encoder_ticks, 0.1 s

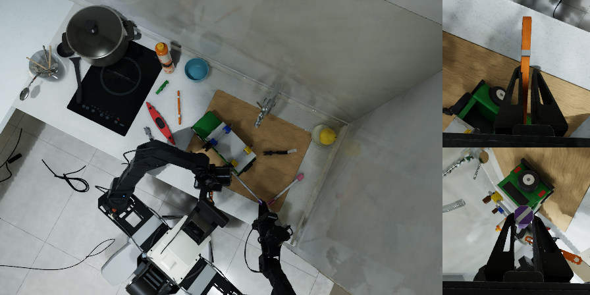R joints 33 72 -30 -34 3 101, 330 -136 166, 60 60 -53, -69 6 -72, 17. L joints -56 101 -89 51 11 99, 247 57 128, -10 -27 -96, -53 83 -17, 8. Camera 237 8 1458, 12 10 -99, 65 -76 1
2427,2872,1705,1656,2086,3199,17,1412,3201,1038,2626,2168,3171,8

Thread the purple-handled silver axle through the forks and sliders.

2427,2872,1705,1656,2086,3199,0,1391,3210,1058,2624,2209,3245,0
